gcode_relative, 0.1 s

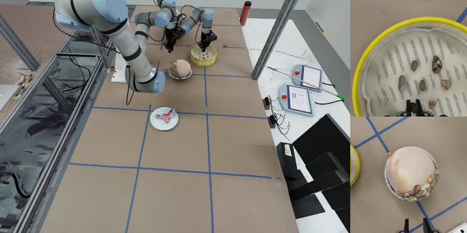R 322 8 211, 0 0 -100, -51 -86 0, 27. L 587 246 58, 0 0 -100, -81 -59 0, 12. Camera 422 -1139 995, -3 58 -82, 100 6 0

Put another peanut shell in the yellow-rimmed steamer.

T1 G91 G1 X0.0 Y0.0 Z0.0 A0.0 B0.0 C0.0 S27.6
T2 G91 G1 X-1.6 Y-1.8 Z0.5 A0.0 B0.0 C2.4 S0.2
